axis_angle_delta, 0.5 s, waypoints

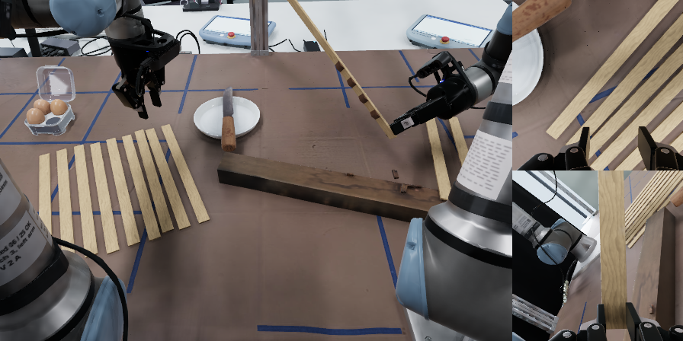R 408 -269 148, -45 87 -19, 63 16 -76, 23. L 489 246 151, 0 0 -100, -91 42 0, 45. Camera -149 -14 601, 70 3 -71, 2 -100 -3

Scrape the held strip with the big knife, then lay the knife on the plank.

right position: 1.6 0.8 0.2; rotation: 0.97 -0.22 0.04 19.5; gripper: 0.0
left position: 0.0 -0.2 0.0; rotation: 0.07 0.45 0.89 0.3; gripper: 4.6
